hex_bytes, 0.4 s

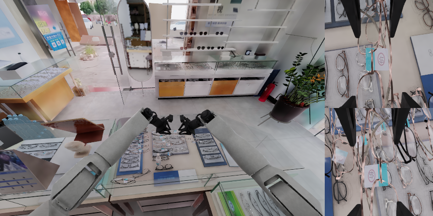R 126 621 500, -71 71 5, 7 0 100, 28. L 51 619 501, 70 71 -5, -7 0 -100, 36. Base. Camera 713, 0 64 77, 100 -1 0

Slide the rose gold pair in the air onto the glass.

8008008007FC7FA7FEBF68117F57F380580E7F9705800800800
